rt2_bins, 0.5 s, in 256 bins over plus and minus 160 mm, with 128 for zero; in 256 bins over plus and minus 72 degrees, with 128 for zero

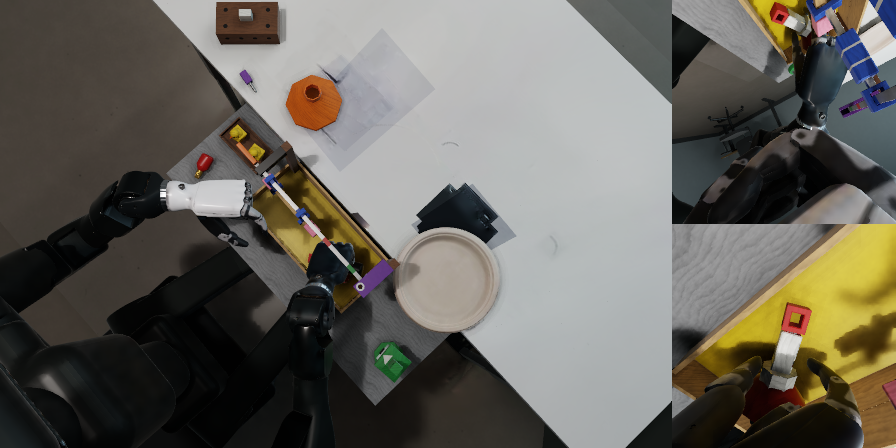R 444 -33 -24, 9 -11 -99, 56 83 -4, 41, tips -14 79 179, -17 139 189, -23 87 125, -40 84 125, -57 84 116. L 359 81 154, -1 -90 -44, 88 -22 42, 39, tips 21 92 170, 22 154 175, 26 104 118, 46 107 114, 62 108 107. Camera 437 -63 1102, 6 8 -100, 80 -61 0

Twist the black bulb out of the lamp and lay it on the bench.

0 129 128 125 129 127 128 188 130 132 127 129 122 128 128 128 128 128 128 128 128 128 128 128 128 128 128 128 128 135 128 128 128 128 128 128 128 128 128 128 128 128 128 128 128
